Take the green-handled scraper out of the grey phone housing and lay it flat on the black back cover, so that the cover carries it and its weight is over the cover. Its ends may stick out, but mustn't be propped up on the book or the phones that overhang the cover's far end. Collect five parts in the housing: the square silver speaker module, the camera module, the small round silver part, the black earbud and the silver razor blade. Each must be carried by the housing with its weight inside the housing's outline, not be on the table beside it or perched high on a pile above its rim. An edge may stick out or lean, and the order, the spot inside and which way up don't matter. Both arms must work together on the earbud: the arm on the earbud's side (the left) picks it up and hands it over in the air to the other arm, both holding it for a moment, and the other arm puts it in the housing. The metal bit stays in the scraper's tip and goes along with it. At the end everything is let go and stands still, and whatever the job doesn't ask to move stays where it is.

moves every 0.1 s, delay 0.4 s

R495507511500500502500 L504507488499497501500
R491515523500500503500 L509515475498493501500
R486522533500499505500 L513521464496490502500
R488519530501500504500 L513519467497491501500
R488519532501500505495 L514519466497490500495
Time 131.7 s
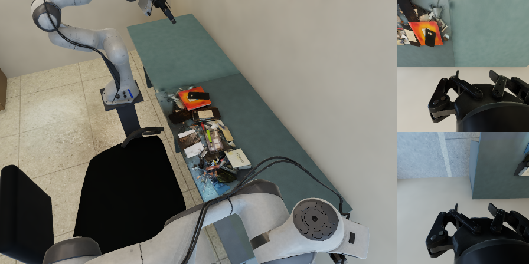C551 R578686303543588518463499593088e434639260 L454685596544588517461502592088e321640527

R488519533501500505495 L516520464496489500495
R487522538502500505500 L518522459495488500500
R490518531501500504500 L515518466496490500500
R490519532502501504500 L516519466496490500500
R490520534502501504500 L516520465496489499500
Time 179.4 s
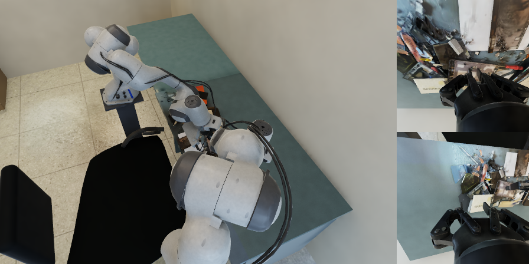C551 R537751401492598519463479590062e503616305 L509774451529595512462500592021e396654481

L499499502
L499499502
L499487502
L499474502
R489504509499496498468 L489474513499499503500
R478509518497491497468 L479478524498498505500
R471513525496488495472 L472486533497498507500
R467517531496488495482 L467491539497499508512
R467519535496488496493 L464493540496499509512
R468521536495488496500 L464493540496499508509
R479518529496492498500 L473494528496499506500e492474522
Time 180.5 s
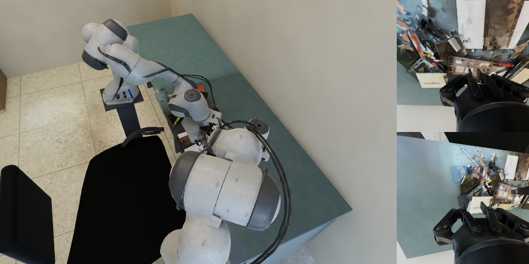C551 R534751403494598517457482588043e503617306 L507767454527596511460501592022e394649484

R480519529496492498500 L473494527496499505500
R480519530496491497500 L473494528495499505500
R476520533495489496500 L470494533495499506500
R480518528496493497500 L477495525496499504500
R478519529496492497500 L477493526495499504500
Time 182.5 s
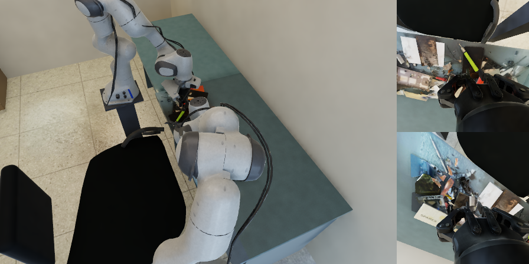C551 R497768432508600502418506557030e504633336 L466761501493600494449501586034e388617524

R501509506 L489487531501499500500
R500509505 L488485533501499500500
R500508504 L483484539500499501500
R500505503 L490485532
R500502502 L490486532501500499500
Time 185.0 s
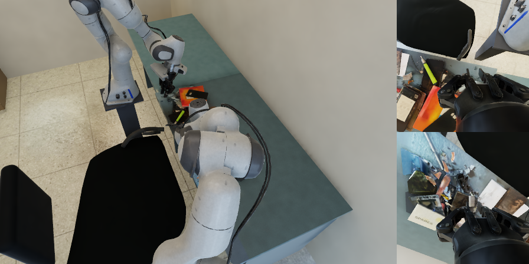C551 R497772434509600501418507558030e505637339 L438763529470593480442500582034e377615528

L507496502
L503497501
hold
hold
L498501499
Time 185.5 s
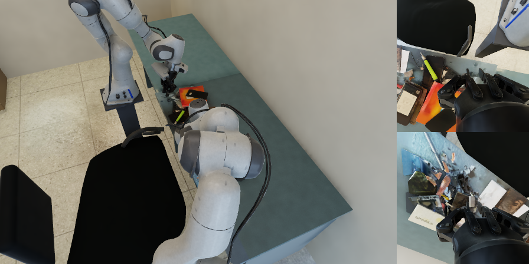C551 R497772434509600501418507557030e505637339 L441763530474595482443500582034e377616526

L497501498
L497501498
L497501498
L497501498
L497501499
L498501499
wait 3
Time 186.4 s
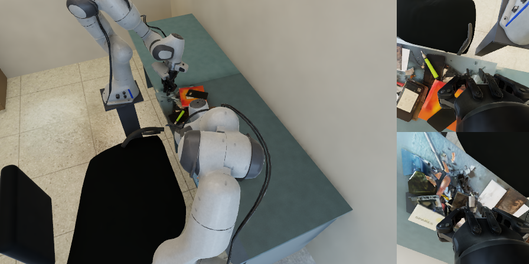C551 R497772434509600501418507557030e505637339 L442762531475595483443500582034e375616524

hold
hold
hold
R500504499
R500507499
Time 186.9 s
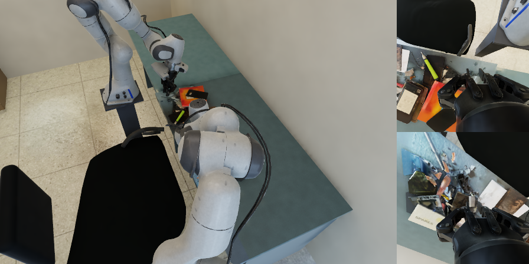C551 R497772434509600501418507558030e505637339 L442762531475595482443500582034e376616525

R500509498
R500512498
R500511499
R499511500
R499512501
R499510502
R499509502
R499507502
R499506503
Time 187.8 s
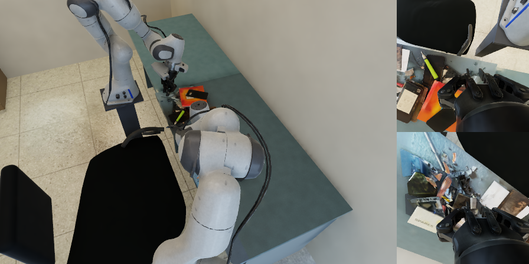C551 R498774433508600501419506558030e505637339 L442762531475595482443500582034e376616525

R499505503
R499505503
R500504503
R500502503
R501501503
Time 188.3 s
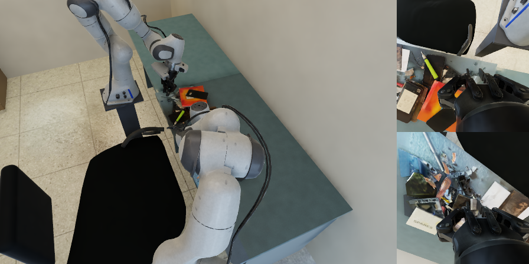C551 R498775433508600501419506558030e505638340 L442762531475595482443500582034e376616525

R501501503
R501501502
hold
hold
hold
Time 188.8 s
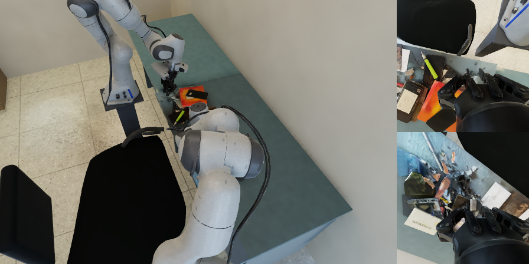C551 R497776433509600501418506557030e505638340 L442762531475595482443500582034e376616525

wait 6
R500501499499500500470
R500501499499500500470
R499501498499500500473
R500502497499500500482
R500501497499500500482
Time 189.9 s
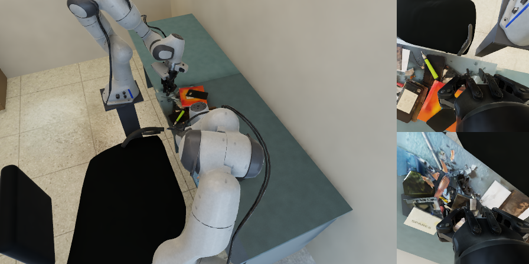C551 R498776434509600502418506558028e505639341 L442762531475595482443500582034e376616525

R500501497499500500482
R500501497
R500501497
R500501497
R500501497
R500494497
R500487498
R499476498
R499465498
R498465500
R498467502
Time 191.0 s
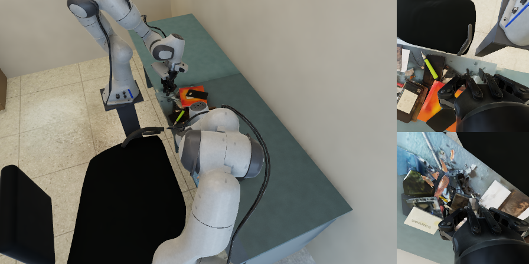C551 R498776434509600501418507558018e505638341 L442762531475595482443500582034e376616525

R498473502
R498479501
R498482500502499502490
R499484500
R499488498
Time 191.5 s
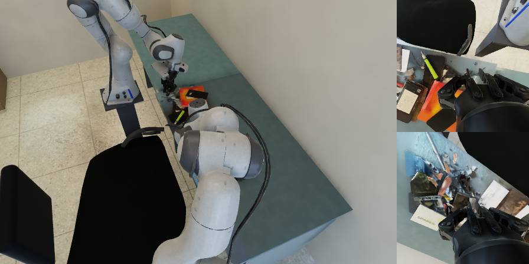C551 R498772433511599499419509558018e504637339 L442762531475595482443500582034e376616525

R499493497
R499498497
R499502498
R500503500
R500503501
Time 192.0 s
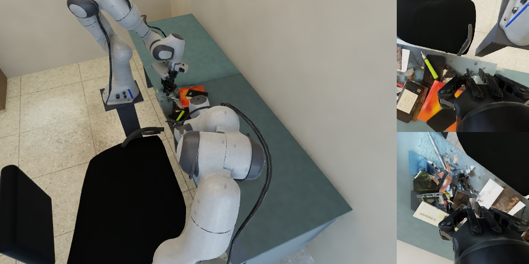C551 R498767434509600501419507558018e504635337 L442762531475595482443500582034e376616525

R500502503
R500501503
R500501503
R500501503
R500501503
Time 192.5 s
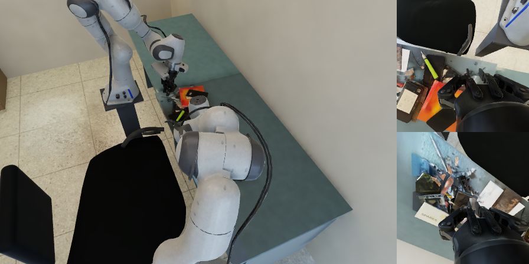C551 R498767433509600501418507557018e504634336 L442762531475595482443500582034e376616525

R500501503
R512501512500505500490 L501504500501495501500
R524501521499509500490 L502508500502490502500
R535501529498514500490 L503512500502486503500
R529503524497512500490 L502511500501489503500
R528506524497513500490 L502513500500488503500
R524507523496513500490 L502513500500489502500
R523507522496513500490 L503513499501489502500
R521506521496512500490 L502512499500490502500
R517505518497510500490 L502510499500492502500
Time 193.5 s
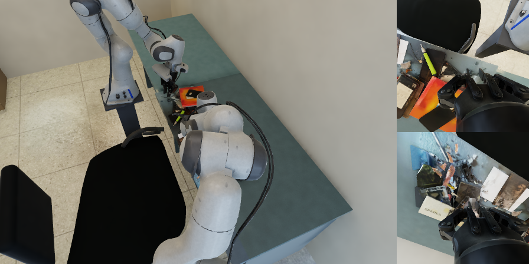C551 R506766439509600500424506565018e506636338 L443764531476595482434497575034e379615527

R510510513497507500490 L501507499500495502500
R505513508497505500490 L501505499500497501500
R502515504497504499490 L501503499
R501515502498504499490 L502502499
R501514502498503499490
